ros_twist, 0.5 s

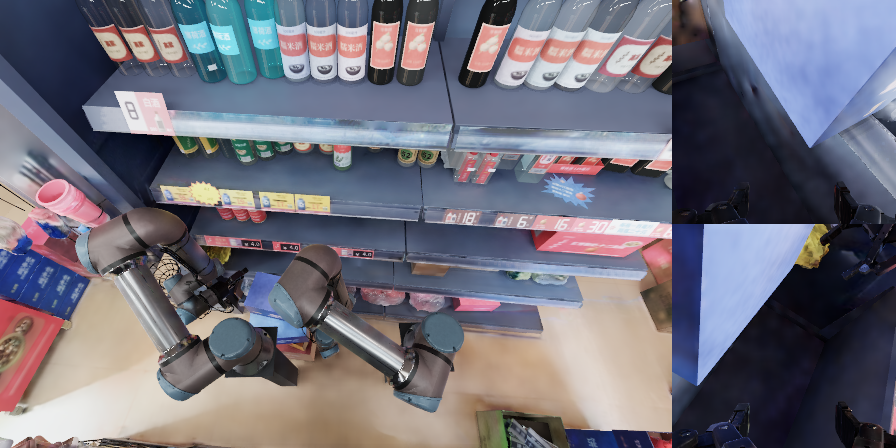R 297 161 -493, 91 41 4, -24 46 86, 71. L 371 432 -520, 75 -55 -37, -2 53 -85, 70. Camera -196 -11 729, 55 1 -83, -2 -100 -2

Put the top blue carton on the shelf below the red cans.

right_twist: {linear: {x: -0.092, y: -0.051, z: -0.091}, angular: {x: -0.14, y: 0.04, z: 0.10}}
right_gripper: {position: 0.070}
left_twist: {linear: {x: -0.048, y: -0.012, z: 0.011}, angular: {x: 0.01, y: 0.05, z: -0.13}}
left_gripper: {position: 0.070}
